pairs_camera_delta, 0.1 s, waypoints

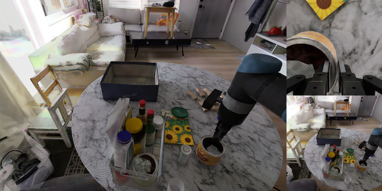R 268 152 509, -3 79 61, 67 -44 60, 9. Camera 518, 3 -79 -62

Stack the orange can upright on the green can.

position x=-18 y=-43 z=-39 rotation rx=+0.1 ry=-0.1 rz=+0.2 grip=-9
